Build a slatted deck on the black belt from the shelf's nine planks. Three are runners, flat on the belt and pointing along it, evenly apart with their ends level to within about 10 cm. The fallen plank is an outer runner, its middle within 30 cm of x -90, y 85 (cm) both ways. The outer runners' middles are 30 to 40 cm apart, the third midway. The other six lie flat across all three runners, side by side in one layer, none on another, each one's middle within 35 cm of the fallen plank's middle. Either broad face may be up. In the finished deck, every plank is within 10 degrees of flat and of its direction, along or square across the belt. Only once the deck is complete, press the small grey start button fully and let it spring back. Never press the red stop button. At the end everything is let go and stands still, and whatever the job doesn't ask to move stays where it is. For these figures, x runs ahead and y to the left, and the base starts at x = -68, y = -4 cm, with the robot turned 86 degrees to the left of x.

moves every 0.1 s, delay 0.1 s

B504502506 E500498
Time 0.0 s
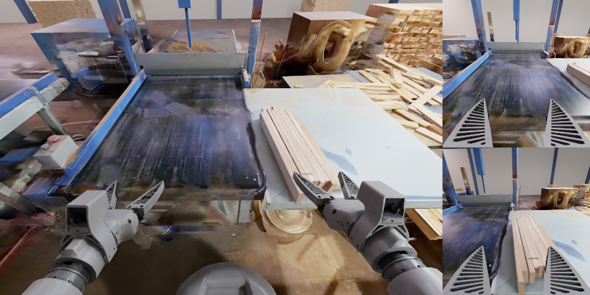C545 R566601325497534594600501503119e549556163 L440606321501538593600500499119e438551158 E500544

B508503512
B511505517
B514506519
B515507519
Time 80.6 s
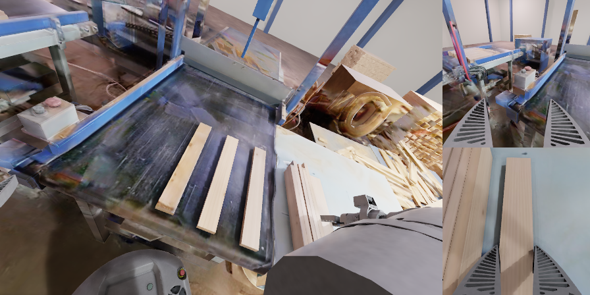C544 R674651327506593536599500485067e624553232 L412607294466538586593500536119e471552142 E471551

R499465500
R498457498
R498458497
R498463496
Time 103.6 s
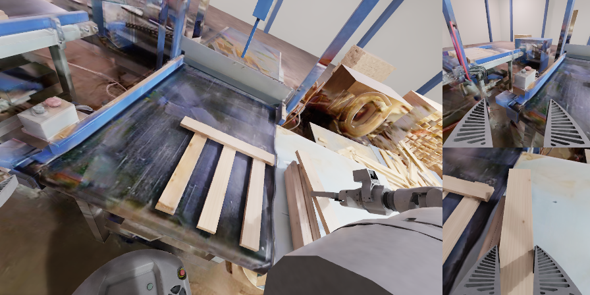C544 R652629345496587549600500509069e621560232 L412607294466538586593500536119e471552142 E471551

R464501517500487501490
R466501516500487500490e508489508
R467501517499487499490
R467502516499487500490
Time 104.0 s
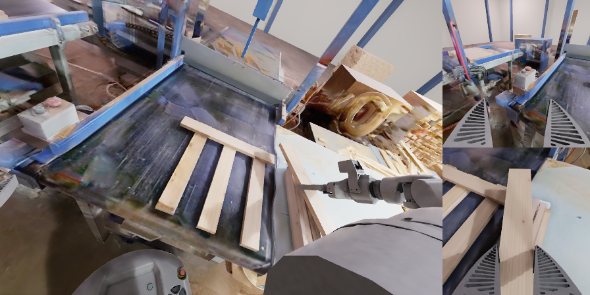C544 R639629352487587548597500526069e623557235 L412607294466538586593500536119e471552142 E471551

R466501517499487500490
R468502516500488500490
R467502516500488500490
R468502516499488500490
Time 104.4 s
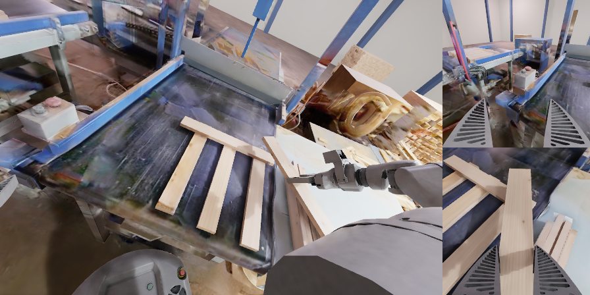C544 R625629358479587545590500543069e625555241 L412607294466538586593500536119e471552142 E471551

R467501517499487500490
R467501517500487500490
R468501517500487500490
R468500517500488500490
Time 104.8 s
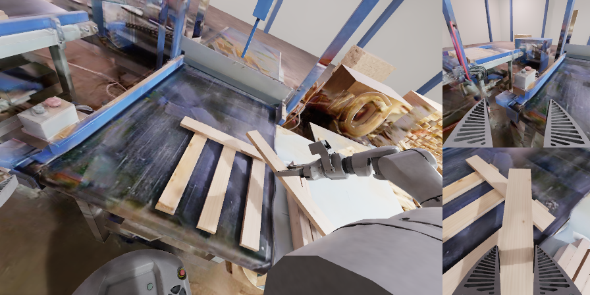C544 R612630365471587540582500558069e627553249 L412607294466538586593500536119e471552142 E471551

R467499519500488500490
R466499519500487500490
R467499519500487500490
R467499519500487500490
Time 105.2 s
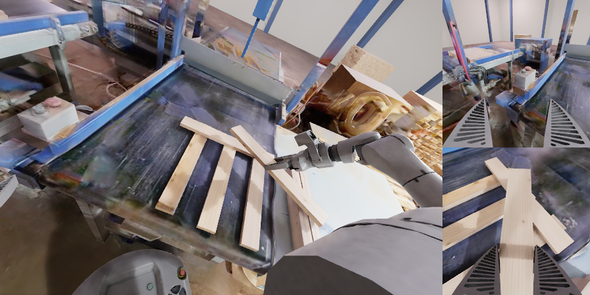C544 R599630371465587534570500571069e627551259 L412607294466538586593500536119e471552142 E471551

R467499520501488499490
R467498520501488499490
R467498519500487500490
R466497519500487501490
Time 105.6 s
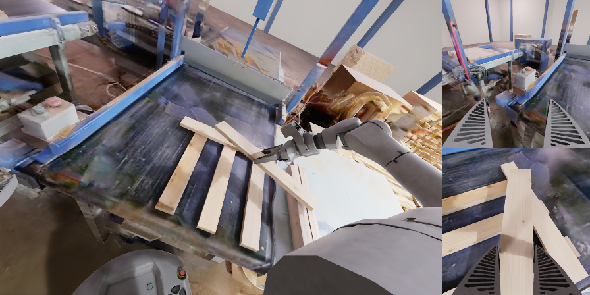C544 R586630378460587528557500582069e625548271 L412607294466538586593500536119e471552142 E471551

R466496520501487500490
R467496520501487500490e488494534
R466497520500488500490e487491536
R466489527502488501490
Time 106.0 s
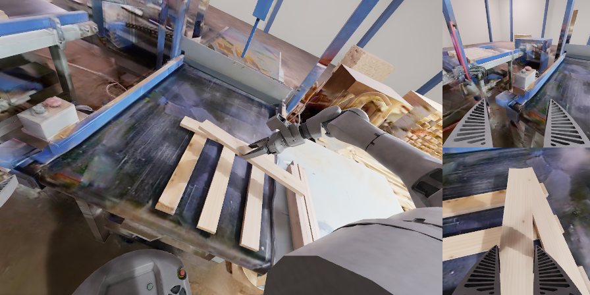C544 R572632383456588519542501591069e622546284 L412607294466538586593500536119e471552142 E471551

R466489526502487500490
R461482534504486501490e480523539
R457485540505486502490e472535542
R451494540505485503490e463543545
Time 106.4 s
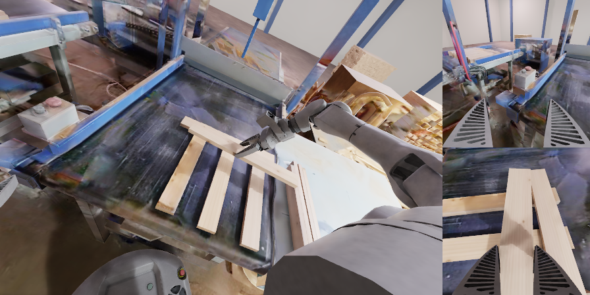C544 R566636386455589512531503595069e617549293 L412607294466538586593500536119e471552142 E471551

R453504536504487503490e464540538
R458508531504490503490e468532531
R468505525504494503490e477521520
R483504514503498503490
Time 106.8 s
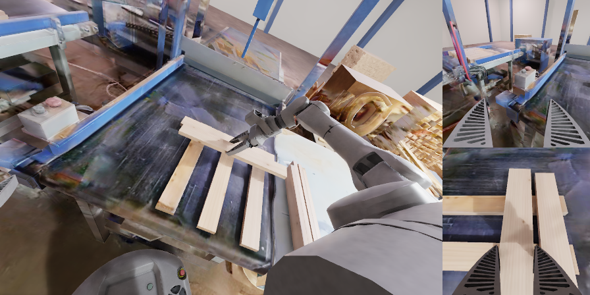C544 R556642393453588508519501598069e609560301 L412607294466538586593500537119e471552142 E471551

R496510503
R499513500
R500511500
R500509500
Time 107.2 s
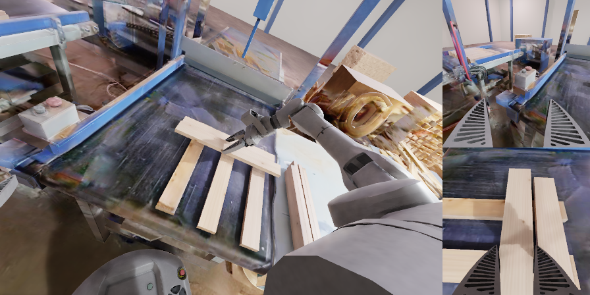C544 R553646395451587509518500598069e606564302 L412607294466538586593500536119e471552142 E471551

R500505501
R499504501
R499505502
R500506501
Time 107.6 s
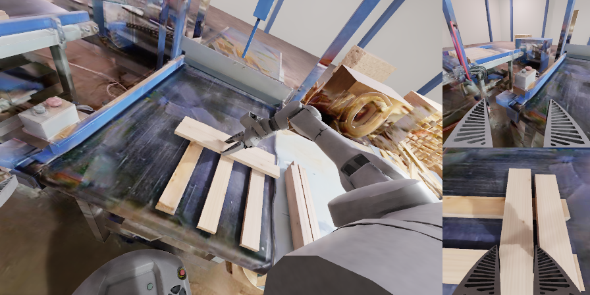C544 R553647395451587509518500598069e605565302 L412607294466538586593500536119e471552142 E471551

R500506501
R500505501
R499503500
Re502496501
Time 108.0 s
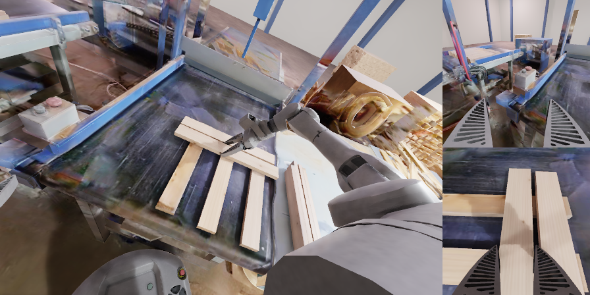C544 R554649395451587509518500598069e604565302 L412607294466538586593500536119e471552142 E471551

hold
R500496504
R499497502
hold
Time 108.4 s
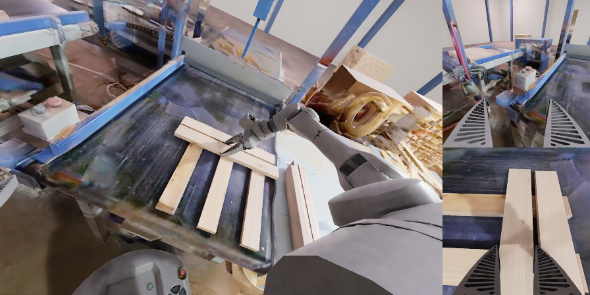C544 R554650395451587509519500598069e605565303 L412607294466538586593500536119e471552142 E471551

hold
hold
hold
hold
hold
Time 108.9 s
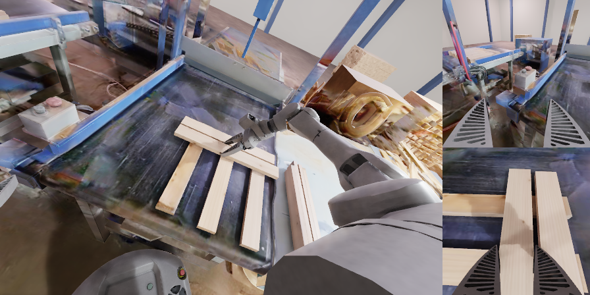C544 R554649395451587509518500598069e605565303 L412607294466538586593500536119e471552142 E471551

R499500500500500500514
R499500499500500500507
R500492499500500500506
R502484499
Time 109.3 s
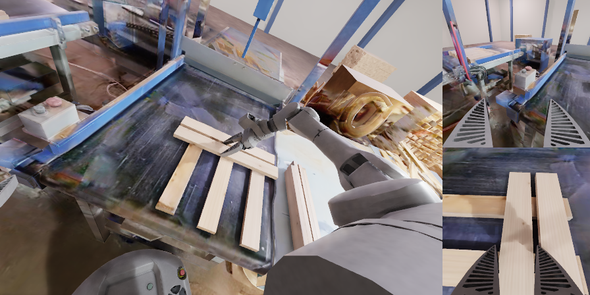C544 R553648395451587509518500598074e606564302 L412607294466538586593500536119e471552142 E471551

R505470497500502500500
R507460494
R520471488499506499500
R528483482499510500500
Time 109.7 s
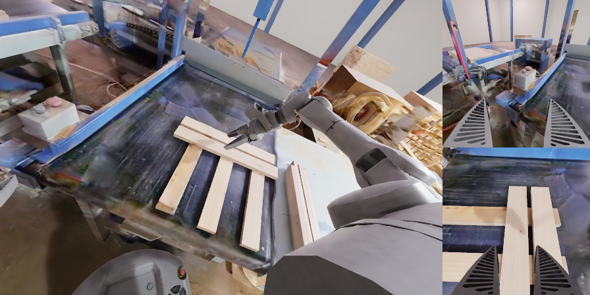C544 R553633395449585512521499598074e610557300 L412607294466538586593500536119e471552142 E471551

R538505473498512499500e521492461
R540518464497513500500e514520453
R546525458496516501500e513533444
R551526456495518502500e512532441
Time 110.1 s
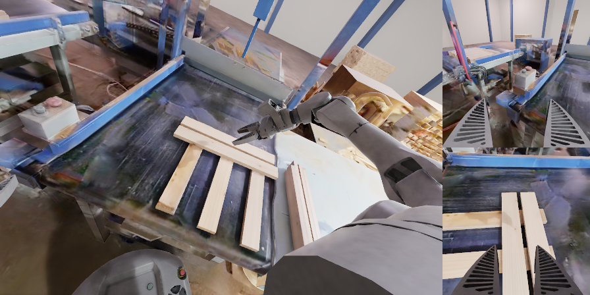C544 R562625393449583523534495594074e617553290 L412607294466538586593500536119e471552142 E471551

R547525456495517502500e509524444
R537518464497514503500
R534513471499513502500
R535510474500514502500
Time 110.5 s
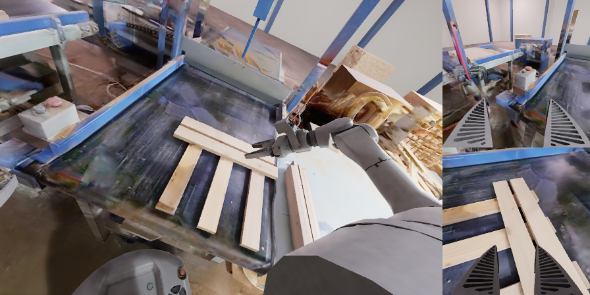C544 R578630381452582532553499585074e621562270 L412607294466538586593500536119e471552142 E471551

R534509474500514502500
R535508475500514502500
R535507476500514502500
R535507476501514502500
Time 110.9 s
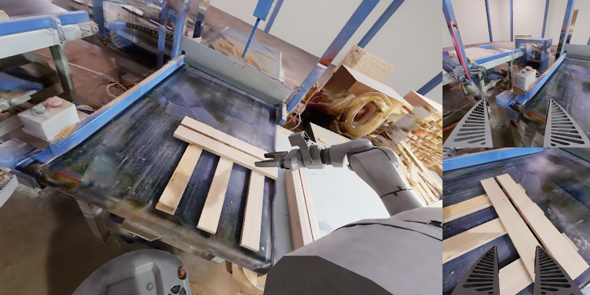C544 R591631373456579542568499573074e620567254 L412607294466538586593500536119e471552142 E471551

R535506476501514501500
R535505476501514501500
R534505476501514502500
R533505476501514502500
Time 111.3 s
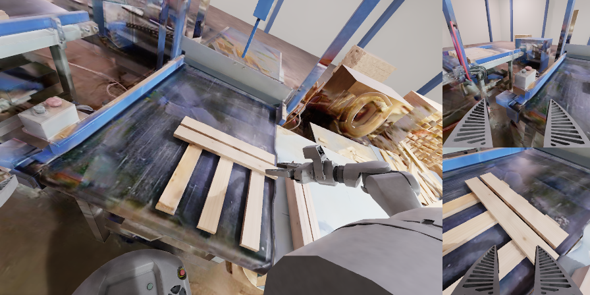C544 R605631366463577552581499559074e617570240 L412607294466538586593500536119e471552142 E471551

R534504477501514502500
R534503477502514501500
R534504477502514501500
R533504476502514501500
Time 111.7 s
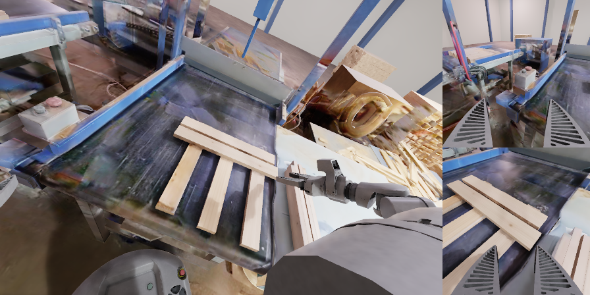C544 R618632358472574561590499543074e611573229 L412607294466538586593500536119e471552142 E471551

R534503477502514501500
R534503477502514501500e484501478
R534503477502514501500e484501480
R534502476502513500500
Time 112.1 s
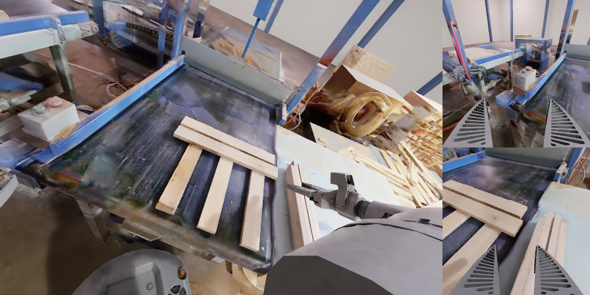C544 R631632351483571568597500525074e604575220 L412607294466538586593500536119e471552142 E471551

R533502477502513500500
R533501478502514500500
R531501480503513500500
R526502482503511500500
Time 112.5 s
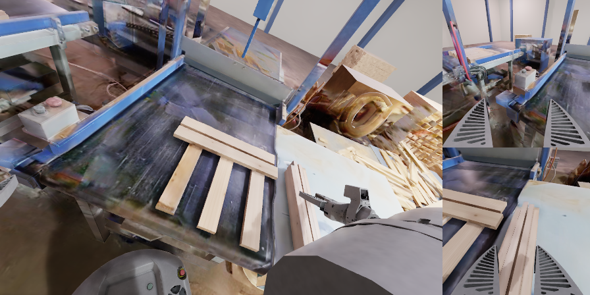C544 R644632343496569573600499507074e597577215 L412607294466538586593500536119e471552142 E471551

R521501486502509500500
R518500489501507500500
R515500491501506500500
R513501492501505500500
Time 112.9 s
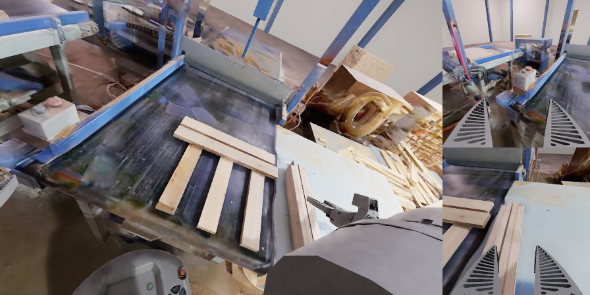C544 R652633338504566575600499496074e592579212 L412607294466538586593500536119e471552142 E471551

R511501492501505500500
R510500493501504500500
R508500495500503500500
R506500497
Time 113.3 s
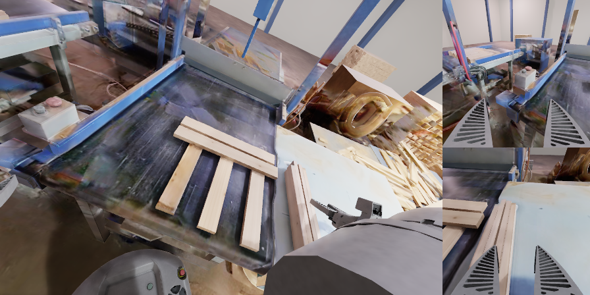C544 R655633336508565575600499490074e590580212 L412607294466538586593500536119e471552142 E471551

R506500496500502500500
R507500495
R508501495500503500500
R507500496500503500500
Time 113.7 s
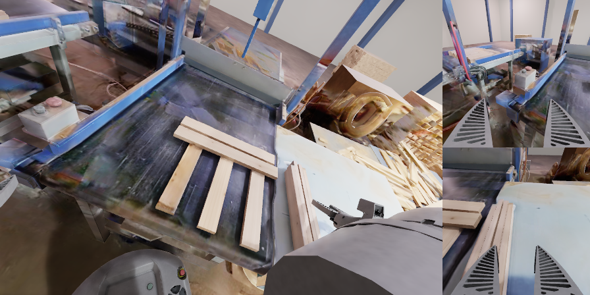C544 R657633335509565575599499488074e590580212 L412607294466538586593500536119e471552142 E471551

R504500497
R502500498
R502500498
R502500498
R502500498
R502500498
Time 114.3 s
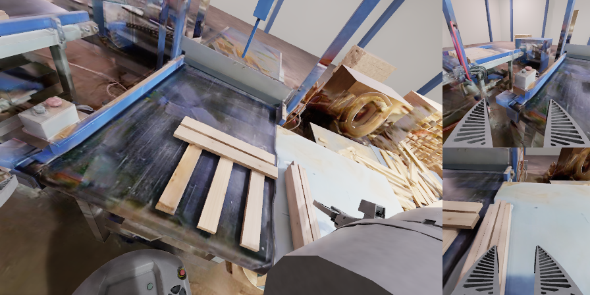C544 R658633334510565575599500487074e589580212 L412607294466538586593500536119e471552142 E471551

hold
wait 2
R500505494
R500509488
R499512485
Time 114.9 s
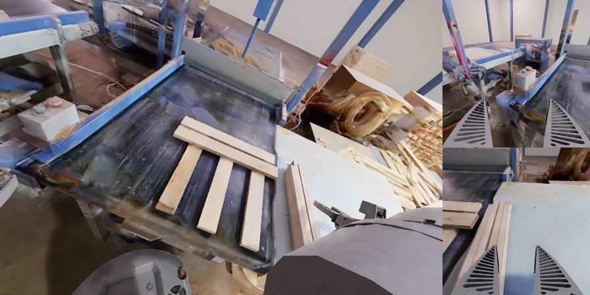C544 R658633333511565575599500486074e589580211 L412607294466538586593500536119e471552142 E471551

R499513484
R503508488
R507504492
R513505493
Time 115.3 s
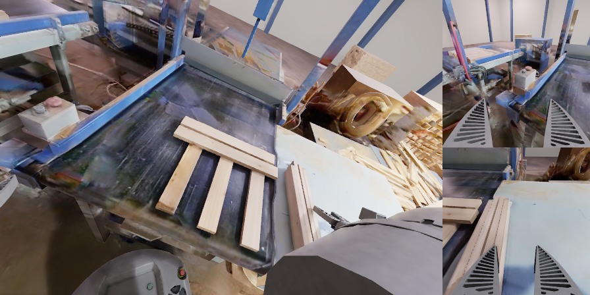C544 R659636329511564576599500486074e587580209 L412607294466538586593500536119e471552142 E471551

R518505492
R519506492
R516506493
R512506494
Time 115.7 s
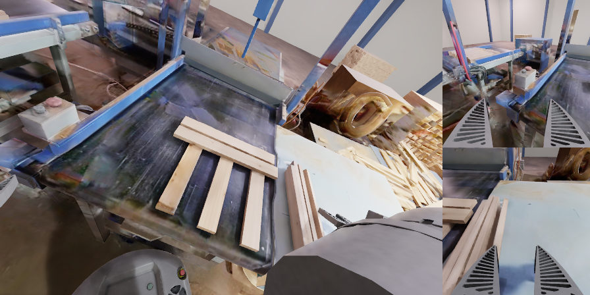C544 R665636328511564576599500486074e590579211 L412607294466538586593500536119e471552142 E471551

R506504496
R508498497
R512493497
R509495498
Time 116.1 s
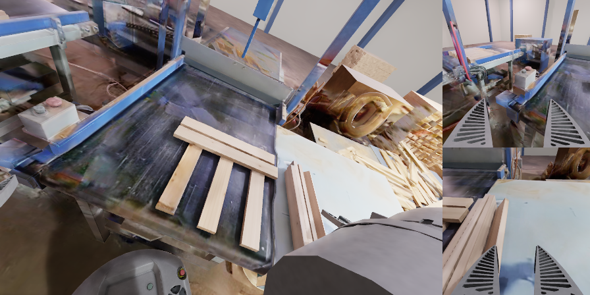C544 R669636327511565575599500486074e592578212 L412607294466538586593500536119e471552142 E471551

R502499499
hold
hold
hold
hold
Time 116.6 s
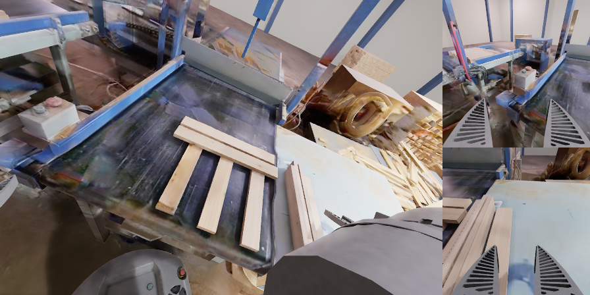C544 R671635327511565575599499486074e594578212 L412607294466538586593500536119e471552142 E471551

hold
hold
R495505499497500500540
R491511498494500501540
R485519497488500502527
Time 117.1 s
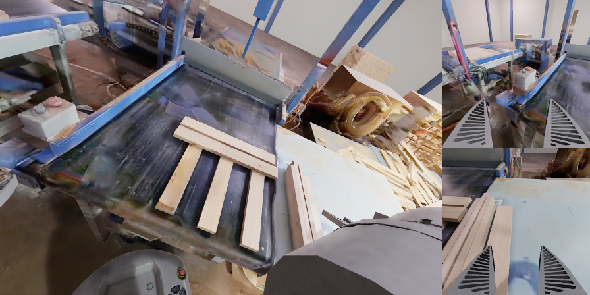C544 R670636326511567573599500486101e594577212 L412607294466538586593500536119e471552142 E471551

R483523497486501502509
R487516499490500501500
R493514500495500500500
R497516500497500500500
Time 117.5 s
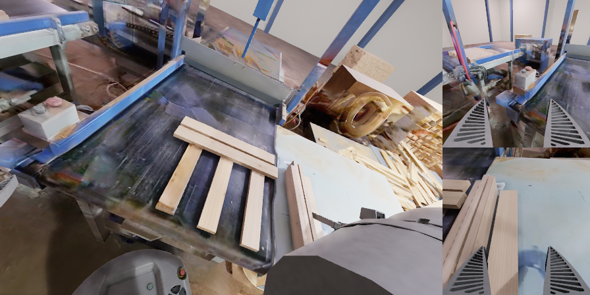C544 R664644325509578562599500485118e597576214 L412607294466538586593500536119e471552142 E471551

R498516501
R499511502
R500508503
R501508502
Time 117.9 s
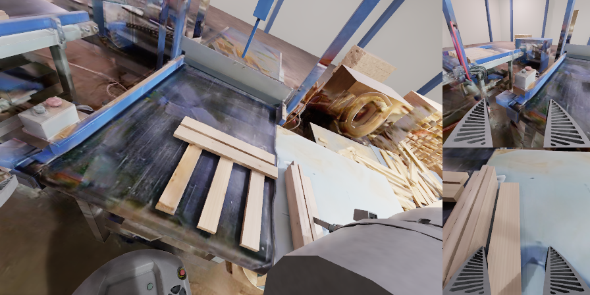C544 R663649324509579560599500485118e597577215 L412607294466538586593500536119e471552142 E471551

R501506502
R503504501
R505503501
R504502501
